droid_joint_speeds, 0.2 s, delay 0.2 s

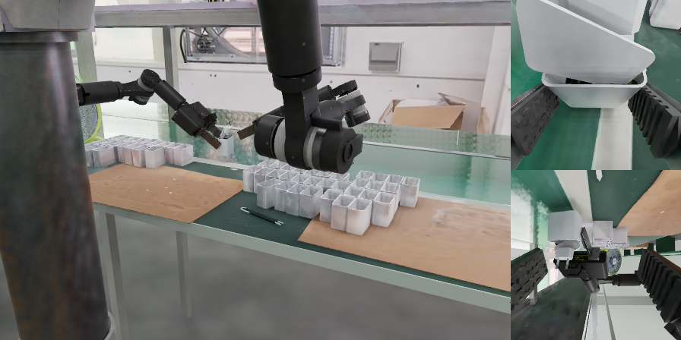R joints -70 88 99 -72 61 101 88, 537 -134 116, -3 89 -46, -100 -3 2, 77. L joints 45 98 92 43 -44 -75 -101, 589 -4 60, 14 -75 -64, -98 -19 0, 55. Camera -427 -634 366, 85 43 -32, 45 -89 0

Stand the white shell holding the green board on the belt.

[0.32, -0.27, -0.07, 0.23, -0.28, 0.04, 0.03, 0.10, -0.20, 0.00, -0.05, -0.51, -0.07, 0.22, 0.25, 0.45]
